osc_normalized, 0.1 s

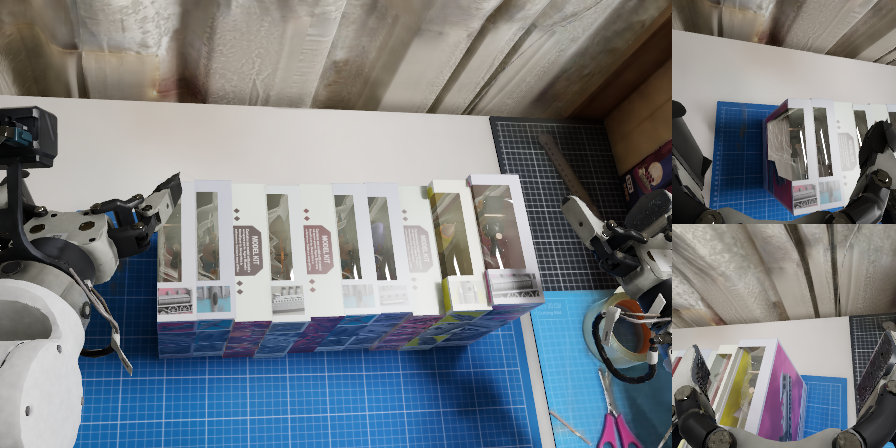R 419 -246 287, 96 21 -18, 16 -95 -28, 120. L 426 252 280, 84 -22 -50, -6 -95 32, 120. Camera 155 198 849, 37 -24 -90, -9 -97 22

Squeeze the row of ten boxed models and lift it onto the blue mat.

done
